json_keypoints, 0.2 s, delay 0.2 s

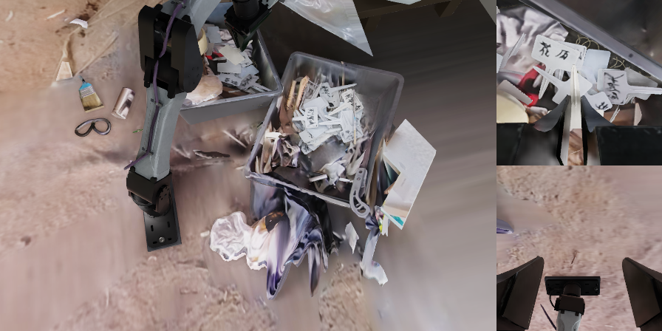R 277 -277 300, 45 0 -89, -2 -100 -2, 87. L 294 571 119, 13 8 -99, 51 -86 0, 11. Camera 198 -13 772, 5 36 -93, 97 -22 -3
{"right": {"points": [222.9, -277.7, 406.6, 278.3, -223.9, 300.4, 275.7, -330.9, 298.7]}, "left": {"points": [278.6, 562.2, 238.0, 302.2, 558.2, 119.4, 286.5, 584.4, 119.3]}}

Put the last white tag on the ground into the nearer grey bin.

{"right": {"points": [222.7, -277.7, 406.7, 278.1, -223.8, 300.5, 275.6, -330.8, 298.8]}, "left": {"points": [267.8, 578.3, 201.5, 279.1, 573.1, 81.8, 267.8, 589.7, 81.7]}}
